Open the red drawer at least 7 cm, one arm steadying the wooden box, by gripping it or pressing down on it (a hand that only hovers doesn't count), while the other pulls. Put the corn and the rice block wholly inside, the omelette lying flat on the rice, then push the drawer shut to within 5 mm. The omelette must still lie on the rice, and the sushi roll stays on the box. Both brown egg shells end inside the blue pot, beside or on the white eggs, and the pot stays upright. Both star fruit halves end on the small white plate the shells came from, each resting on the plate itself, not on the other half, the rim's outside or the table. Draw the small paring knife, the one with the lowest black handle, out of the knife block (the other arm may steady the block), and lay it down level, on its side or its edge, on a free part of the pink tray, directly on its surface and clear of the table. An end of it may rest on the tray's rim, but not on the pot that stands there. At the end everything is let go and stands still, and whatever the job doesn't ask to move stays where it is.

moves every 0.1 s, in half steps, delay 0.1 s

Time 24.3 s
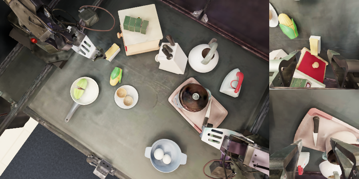C580 R570663242505598520404500527055 L463663316546588514429527565062

hold
hold
R497498502
R490494511501500497500
R477488520501500495500
R468484533503502489500
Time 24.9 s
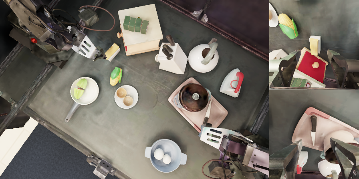C580 R568662243505598520404500527055 L463663316546588514429527565062

R457480546504504486500
R447478556505506485500
R442478567507506484500
R436480577506508483500
R432482586508510482500
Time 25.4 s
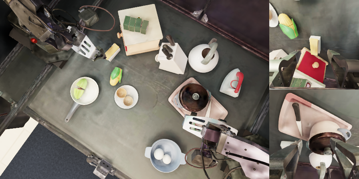C580 R556657254515596523404508528055 L463663316546588514429527565062

R431488591508512479500
R430494594510512478500
R433500595511512480500
R438508596511514480500
R445514597511516480500
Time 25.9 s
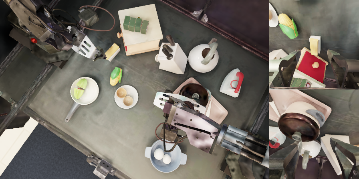C580 R540656270530591527408520534055 L463663316546588514429527565062

R453520594511516480500
R461524588511516482500
R469528581511516482500
R478528573511516482500
R484526565510516485500
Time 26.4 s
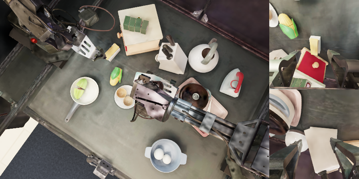C580 R528663288547583529416531545055 L463663316546588514429527565062

R492524558509514488500
R497518550510514489500
R501514541509512492500
R502506531507508496500
R505494525505506497500
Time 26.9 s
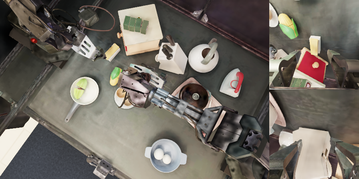C580 R524673298559576529425538554055 L463663316546588514429527565062

R508488518504504500500
R509484516
R507482512
R507482512
R508482514
R507484512
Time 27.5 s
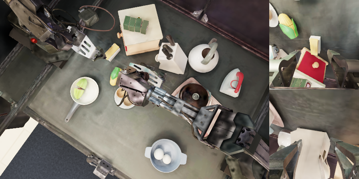C580 R524674299560575529426538555055 L463663316546588514429527565062

R506482510
R503486505
R500486504
R499486503
R500490500
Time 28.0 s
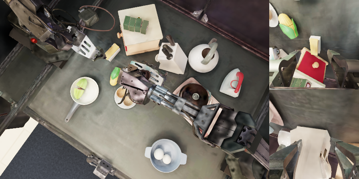C580 R525673300560574529426538556055 L463663316546588514429527565062

R500492500
hold
hold
hold
hold
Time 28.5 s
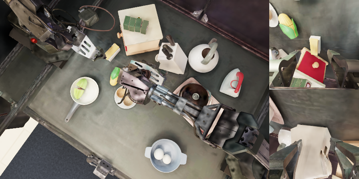C580 R525672300560575529426537556055 L463663316546588514429527565062

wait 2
R506504506499500498500
R515510510
R520516514
R519518517
R517516513
R515512510
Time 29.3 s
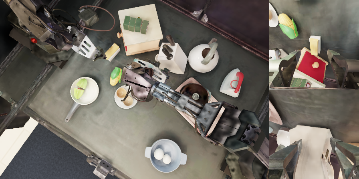C580 R528674303560574529427538557055 L463663316546588514429527565062

R514508501
R514504492
R514502487
R514502485
R514504485
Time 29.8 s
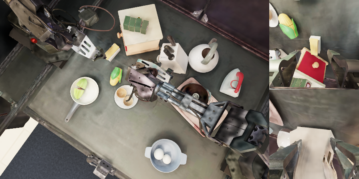C580 R531675303560574529427538556055 L463663316546588514429527565062

R513504483
R513506483
R512506481
R506506487
R499506491
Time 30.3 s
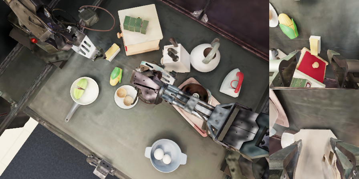C580 R535675300560574529427537557056 L463663316546588514429527565062

R496506493
R496506493
R496506493
R496506493
R481504491500498500500
R468502489501498502500
R461492485
R464488482
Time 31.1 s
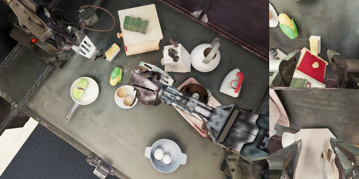C580 R533674299560575529426536557056 L463663316546588514429527565062

R470474480
R475462480500498500500
R476456479
R475446480
R484452484501498502500
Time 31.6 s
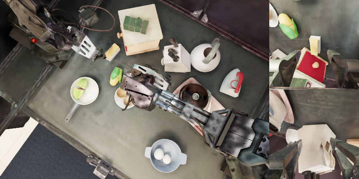C580 R528667295560574529427537557056 L463663316546588514429527565062

R496470489497500499500
R498484497
R496490500
R495494503
R495494503
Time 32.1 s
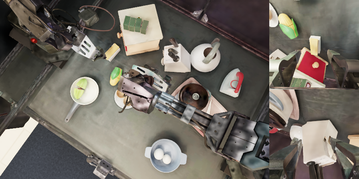C580 R527662293561574528427538557056 L463663316546588514429527565062

R497496502
R497496502
R497496502
R497496502
hold
hold
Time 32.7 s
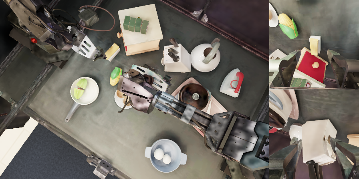C580 R526662293561574529427538557056 L463663316546588514429527565062

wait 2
R496502498497498502500
R485510490490490506500
R468520481478478513500
R450526469467466519500
R435534452459456524500
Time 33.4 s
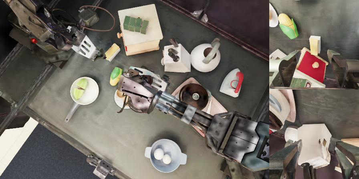C580 R523664292554580526420539546056 L463663316546588514429527565062

R424536440454450529500
R414532432455446533500
R410524430459446538500
R413516430464448537500
R418506435468452537500
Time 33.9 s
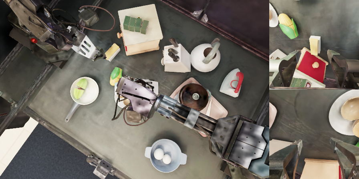C580 R505669280524596513403524498056 L463663316546588514429527565062

R430502439475460533500
R444498452482470529500
R465502465489482518500
R485504479493492508500
R496506486
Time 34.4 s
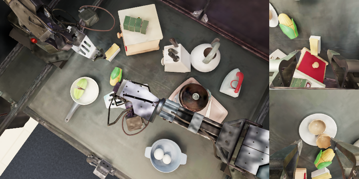C580 R492669271500600502404501471056 L463663316546588514429527565062

R502506492
R503506494
R503508494
R503508494
R501506495
R502504496
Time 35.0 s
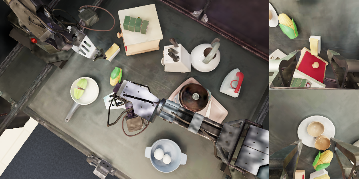C580 R492669270500600500405500470056 L463663316546588514429527565062

R501502497
hold
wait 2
R501522495499500498500
R504544495499500494500
R503566494
